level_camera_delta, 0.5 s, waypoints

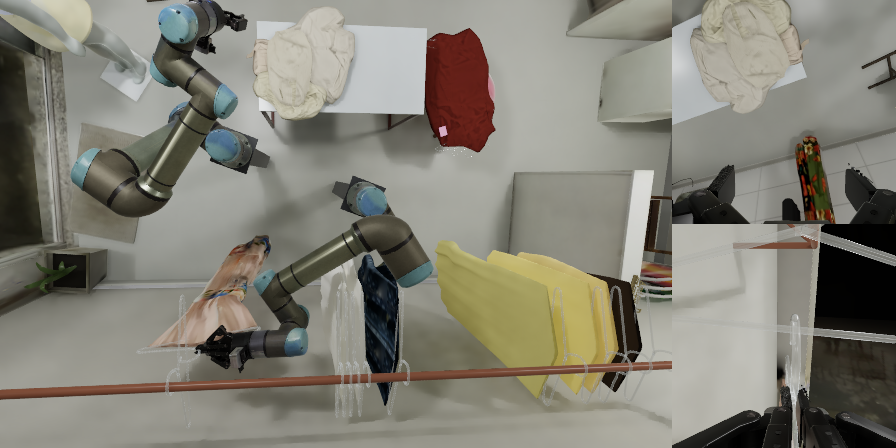R -307 1008 -510, -96 26 -15, -15 0 99, 7. L -213 1125 475, 20 86 47, -93 1 38, 88. Camera 1910, 9 99 -14, 100 -9 0

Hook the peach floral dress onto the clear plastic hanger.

R500502499500500500493
